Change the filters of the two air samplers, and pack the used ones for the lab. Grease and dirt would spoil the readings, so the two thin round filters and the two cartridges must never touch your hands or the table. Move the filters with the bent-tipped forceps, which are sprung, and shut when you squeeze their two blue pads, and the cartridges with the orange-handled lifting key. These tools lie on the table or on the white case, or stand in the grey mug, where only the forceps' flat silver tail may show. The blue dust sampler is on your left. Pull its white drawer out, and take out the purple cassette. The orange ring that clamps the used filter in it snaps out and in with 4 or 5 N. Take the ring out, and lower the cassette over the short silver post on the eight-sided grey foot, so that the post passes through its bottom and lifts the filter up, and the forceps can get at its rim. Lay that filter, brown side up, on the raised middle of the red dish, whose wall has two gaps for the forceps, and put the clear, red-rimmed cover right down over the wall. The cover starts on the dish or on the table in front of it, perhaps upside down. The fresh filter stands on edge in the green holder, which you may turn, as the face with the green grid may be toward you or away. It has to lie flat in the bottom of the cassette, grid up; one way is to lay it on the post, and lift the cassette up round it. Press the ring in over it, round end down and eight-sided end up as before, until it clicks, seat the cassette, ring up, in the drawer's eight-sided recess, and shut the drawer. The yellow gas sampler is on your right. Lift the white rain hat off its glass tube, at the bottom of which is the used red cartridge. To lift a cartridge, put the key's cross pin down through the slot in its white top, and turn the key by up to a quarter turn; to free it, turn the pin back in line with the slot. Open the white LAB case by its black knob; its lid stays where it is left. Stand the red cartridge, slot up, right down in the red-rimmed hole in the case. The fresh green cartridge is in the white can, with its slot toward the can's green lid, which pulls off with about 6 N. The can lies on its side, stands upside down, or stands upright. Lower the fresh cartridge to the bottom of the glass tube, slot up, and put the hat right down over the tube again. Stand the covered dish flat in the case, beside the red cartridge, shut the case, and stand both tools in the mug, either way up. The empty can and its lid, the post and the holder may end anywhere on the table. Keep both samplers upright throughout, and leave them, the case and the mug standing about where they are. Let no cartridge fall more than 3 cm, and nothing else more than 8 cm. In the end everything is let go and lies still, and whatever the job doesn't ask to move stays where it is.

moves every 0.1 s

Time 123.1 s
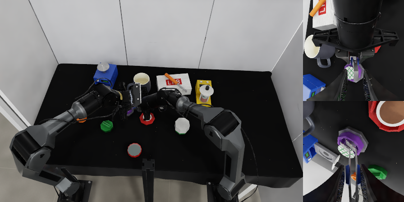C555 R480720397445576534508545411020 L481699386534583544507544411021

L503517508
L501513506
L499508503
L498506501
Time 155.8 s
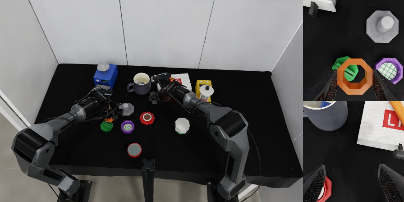C555 R510719410484582554596500527073 L453721387500594534600501497047

L517490496501502500500
L517492496501503500500
L515492497
L513493497500502500500
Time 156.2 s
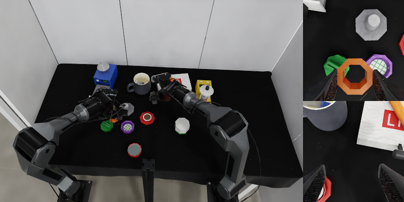C555 R510719411484582554596500527073 L458719386502594534600500494047

L511493498
L509493498
L509493498501501500500
L509493498
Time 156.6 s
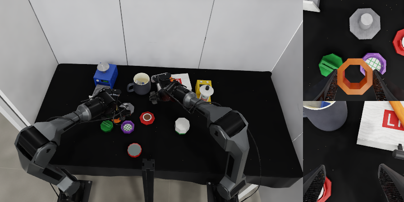C555 R510719411484582554596500527073 L460719385502594534600500492047

L508494499
L505494500
L502495500
L501495500
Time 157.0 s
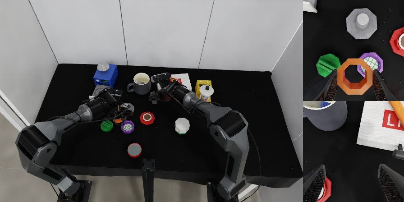C555 R510719411484582554596500527073 L462718385503594534600500491047

L501495500
L501495500
L501496500
L500497500
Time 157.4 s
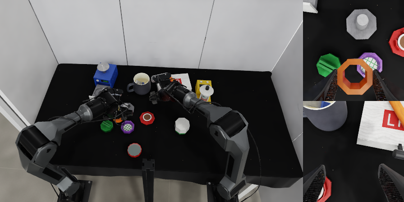C555 R510719411484582554596500527073 L462718385502594535600501492047

hold
hold
hold
L506509500
L513519500500501500500
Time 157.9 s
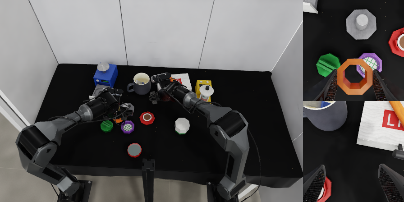C555 R510719411484582554596500527073 L463718385502594535600501492047

L516526500
L515528499
L513525499
L508517499
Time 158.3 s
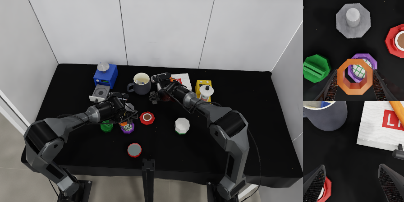C555 R510719411484582554596500527073 L467725384502594535600501491047

L507514499
L506513499
L506513499
L505513499
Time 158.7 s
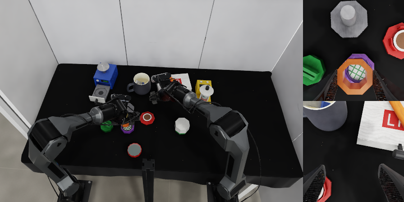C555 R510719411484582554596500527073 L470728384502594535600501492047

L505513499
L505513499
L505513498
L503510498
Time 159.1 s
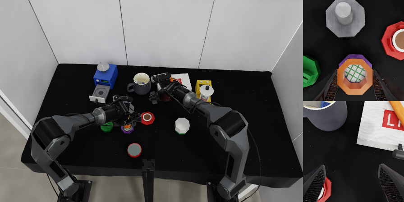C555 R510719411484582554596500527073 L471731384502594535600501492047

L501508498
L500506499
L500505499
L500505499
L500505499
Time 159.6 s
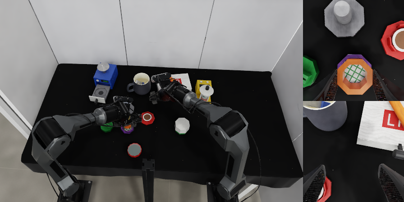C555 R510719411484582554596500527073 L471731384502594535600501492047

L500504499
L500503499
hold
hold
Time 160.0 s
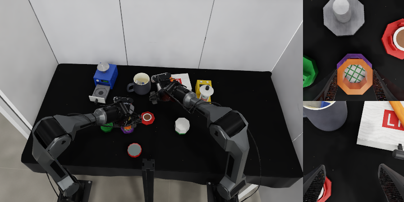C555 R510719411484582554596500527073 L471732384502594535600501491047

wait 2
L499500500
hold
L499503500500500500490
L499506501
L499509501500499500504
L499510501
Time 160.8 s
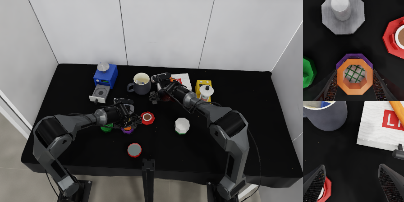C555 R510719411484582554596500527073 L471734384502594535600501491047

L499509501
L499507501500499500490
L499507502
L498508501499500500504
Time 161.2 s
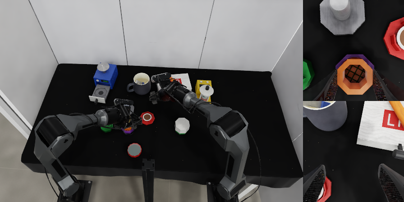C555 R510719411484582554596500527073 L472736384502593535600501491047

L498508500
L498507499
L497507499499499501490
L497504499
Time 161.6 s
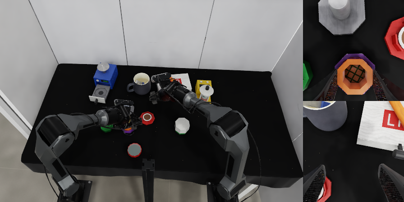C555 R510719411484582554596500527073 L472737384503594535600501491047

L498503499499499501504
L498503499
L498499499
L498494498
L498491498
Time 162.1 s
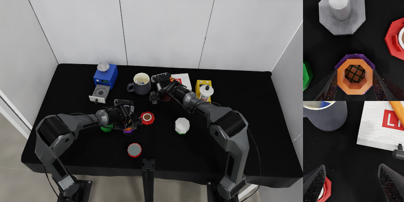C555 R510719411484582554596500527073 L472737384502594535600501491047

L499487498
L501487499
L503488500
L504488501501501498490
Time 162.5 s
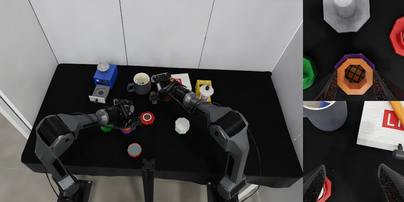C555 R510719411484582554596500527073 L470737384499594534600504492047

L504489501502501497490
L504489501502501497504
L504491501
L502495501500500499490
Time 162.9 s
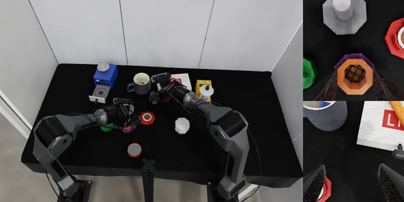C555 R510719411484582554596500527073 L471734384502594535600501491047

L501497500
L500499500500500500504
hold
L500500500500500500490
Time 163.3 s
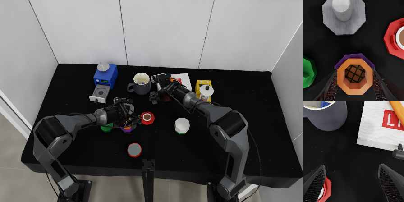C555 R510719411484582554596500527073 L471734384502594534600501491047

hold
L500501500500500500504
L489495509500495500500
L478490519500490500490
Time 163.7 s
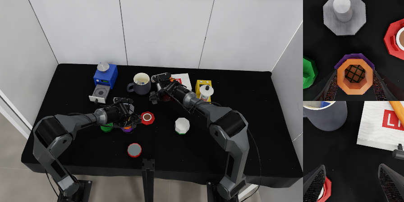C555 R510719411484582554596500527073 L470733385501594535600501493047

L471486525500487500490
L468484527500486500504
L468484527500486500500
L468484527500486500490
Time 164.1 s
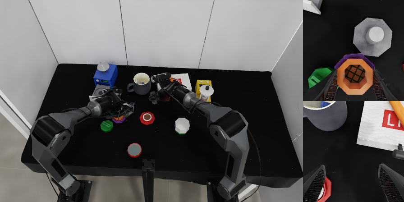C555 R510719411484582554596500527073 L459728395495594535599501510047

L468484527500486500490
L468486527499485500504
L468488526499486501500
L468490526498486501500
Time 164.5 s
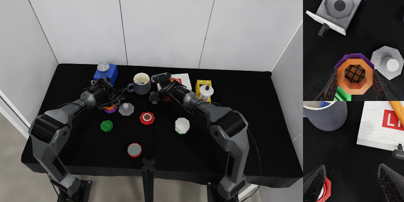C555 R510719411484582554596500527073 L449721404490593535596500527047

L468491525498486501490
L470492524498487501490
L478496517498491501504
L482498514498492501500
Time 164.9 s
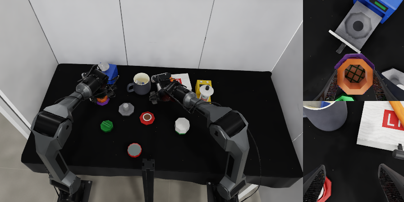C555 R510719411484582554596500527073 L440717411485593533592500539047

L484499513498493500490
L485498513498493500490
L486499511498494500504
L488501509498495501500
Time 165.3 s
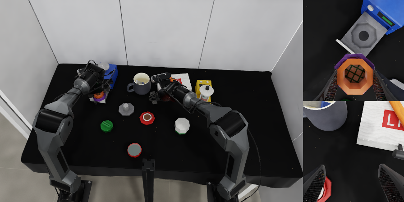C555 R510719411484582554596500527073 L436715415484594531589500546047

L490502507498496501490
L492502506498497501490
L492502506499497500504
L492502507499496500500
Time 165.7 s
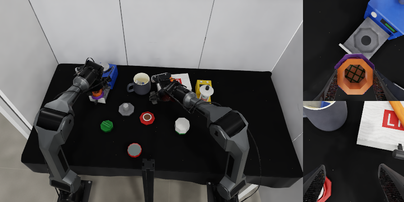C555 R510719411484582554596500527073 L434714417482594530587500549047

L492503507499497500500
L494504505498498501490
L496504502
L497505501498499500504
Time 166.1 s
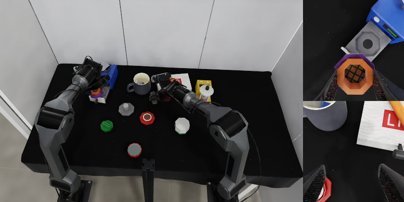C555 R510719411484582554596500527073 L433714418482594530586501551047

L498505501
L498505502499499500490
L498505502
L498504501499500501504
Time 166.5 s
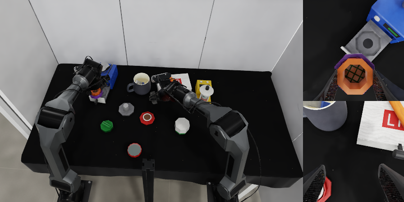C555 R510719411484582554596500527073 L433714418482594529586501551047

L499502501
L499501501500500500490
hold
L499500500500500500504
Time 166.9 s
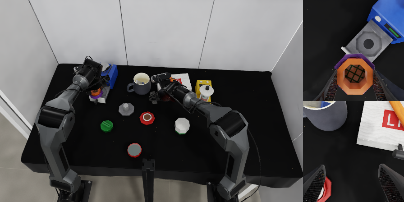C555 R510719411484582554596500527073 L432715418482594528586501551047

hold
hold
L501500500500500500490
L501509510
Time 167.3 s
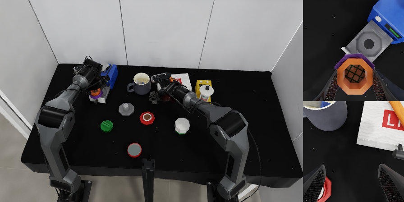C555 R510719411484582554596500527073 L432715418481594528586501551047

L501519521501500500504
L501524527
L501522527502501500490
L501517524
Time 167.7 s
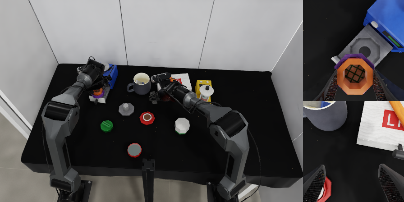C555 R510719411484582554596500527073 L433723426481594527586502551047

L501509516502501500504
L501506514
L501506513
L501506513502501501490
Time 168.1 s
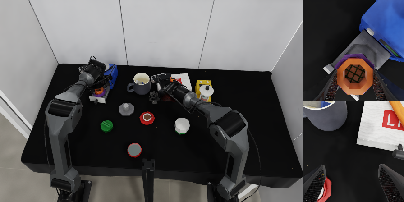C555 R510719411484582554596500527073 L433726429481594528586502551047

L501506511
L500505510502501500504
L500504510
L500503510502500501490
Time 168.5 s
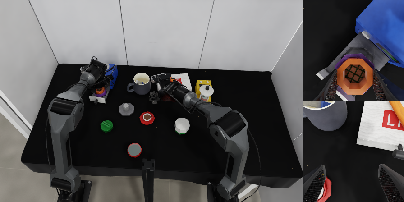C555 R510719411484582554596500527073 L433729431482594528586502550047

L500503510
L499501507502500500504
L499500505
L499499504
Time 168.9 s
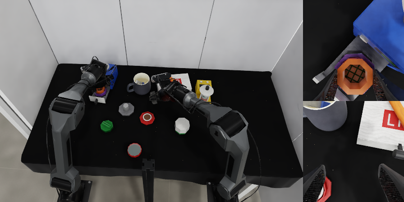C555 R510719411484582554596500527073 L433730433482594528586502551047

L500498503501500500490
L500499503
L500499502501500501504
hold
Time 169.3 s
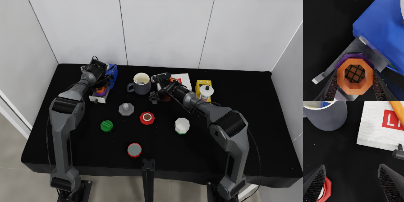C555 R510719411484582554596500527073 L433730434481594529586502551047

hold
L499499501500500500490
hold
L500500500500500500504
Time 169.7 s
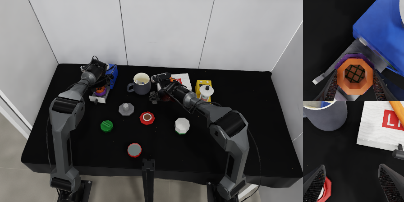C555 R510719411484582554596500527073 L433730434481594529586502550047

hold
L500500500500500500490
L501500499
L503500499501500500504
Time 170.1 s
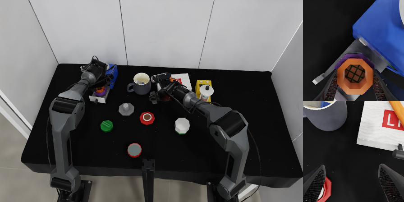C555 R510719411484582554596500527073 L433730434481594529586502550047

L502503499
L502505499
L502506498501500500490
L502507499
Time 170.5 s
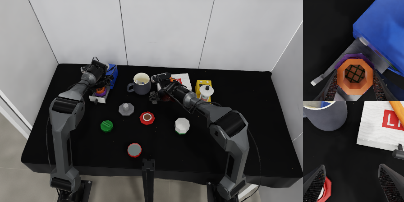C555 R510719411484582554596500527073 L433731434481594530586501551047

L502507499500500500504
L503507499
L502506499
L502505498500500500490
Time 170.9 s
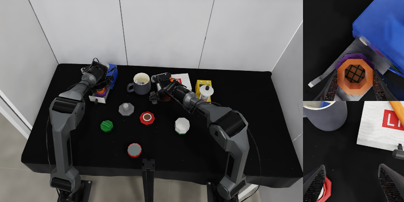C555 R510719411484582554596500527073 L433732434481593530586501551047

L502503498
L502502498500500500504
L502501499
L502501499
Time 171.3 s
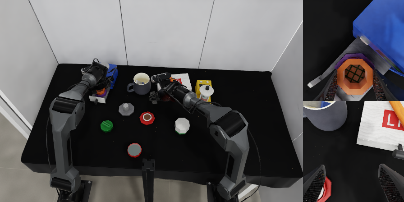C555 R510719411484582554596500527073 L433733434481593530586501551047

L502501499500500500515
L502501499500501500515
L501500499500500500510
hold
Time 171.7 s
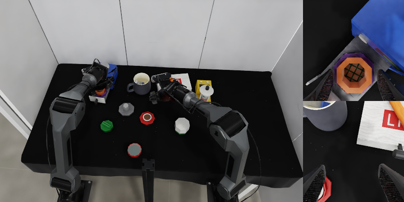C555 R510719411484582554596500527073 L434733434481593530586501551062

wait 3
L502489496
L504478492
L506469489
L506464489
